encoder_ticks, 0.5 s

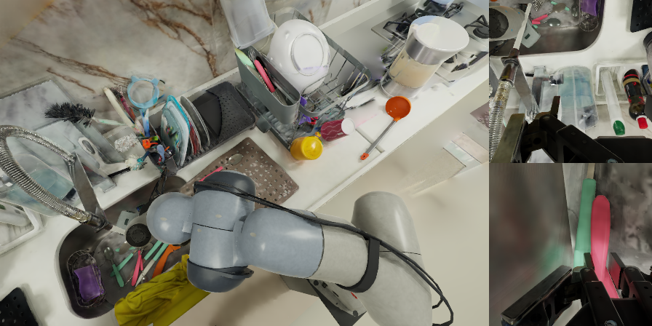R joints 50 69 -14 -86 -52 174 13, 554 150 22, 46 3 -89, -88 9 -46, 23. L joints 5 -63 5 -159 2 125 9, 346 352 594, 48 2 -88, 2 100 3, 88. Camera 131 -47 1014, 36 -26 -90, -58 -81 0
2619,2830,1887,1064,1456,4023,2197,23,2100,1328,2110,242,2070,3467,2150,88

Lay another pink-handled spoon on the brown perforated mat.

2619,2830,1887,1065,1458,4023,2195,0,2100,1328,2110,242,2070,3467,2150,88
